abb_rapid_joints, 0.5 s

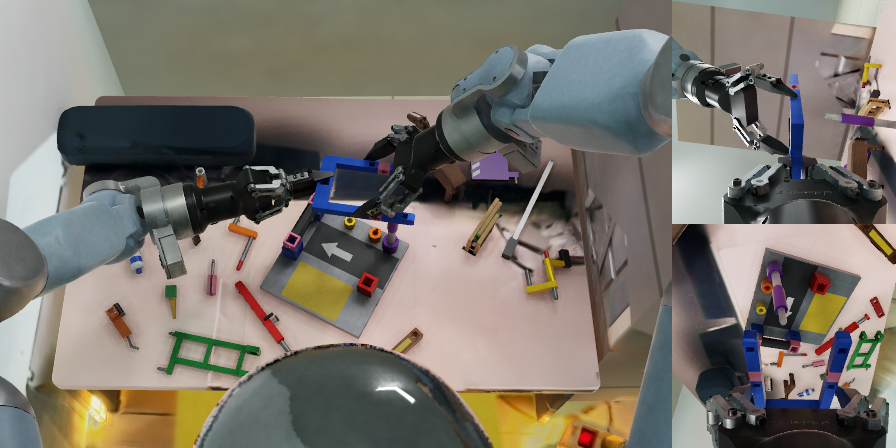R joints 54 69 -134 81 -77 -11 37, 537 -86 204, 9 62 -78, -95 29 12, 88. L joints -16 -72 115 -47 17 -39 -69, 560 -43 200, 15 -99 -1, -12 -1 -99, 12. Camera 5 8 1215, 43 -5 -90, -11 -99 0
T_ROB_R: MoveAbsJ [54.5,68.8,-134.1,81.3,-76.6,-10.8,37.3], vmax, fine, tool0;
T_ROB_R: g_MoveTo 87.9;
T_ROB_L: MoveAbsJ [-15.8,-72.1,114.7,-47.2,17.3,-38.6,-69.0], vmax, fine, tool0;
T_ROB_L: g_MoveTo 12.1;

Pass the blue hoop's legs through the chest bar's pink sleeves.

T_ROB_R: MoveAbsJ [54.9,69.9,-135.4,81.3,-75.4,-11.8,37.5], vmax, fine, tool0;
T_ROB_R: g_MoveTo 100.9;
T_ROB_L: MoveAbsJ [-15.8,-72.1,114.7,-47.1,17.2,-38.5,-69.1], vmax, fine, tool0;
T_ROB_L: g_MoveTo 0.0;
